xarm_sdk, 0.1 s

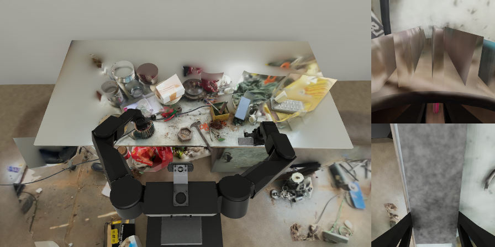R 420 -497 14, -1 7 -100, 100 -6 -1, 54. L 520 273 40, -2 0 -100, -93 -37 2, 19. Camera -106 -18 1293, 47 0 -88, -2 -100 0
right.set_servo_cartesian([420.4, -496.7, 14.4, -179.2, -4.2, 86.4])
right.set_gripper_position(457)
left.set_servo_cartesian([520.4, 272.8, 40.0, 179.0, 0.2, -68.3])
left.set_gripper_position(158)

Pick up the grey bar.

right.set_servo_cartesian([422.9, -493.0, 46.7, -180.2, -5.4, 87.0])
right.set_gripper_position(113)
left.set_servo_cartesian([520.9, 272.4, 52.3, 179.0, 0.3, -68.4])
left.set_gripper_position(161)
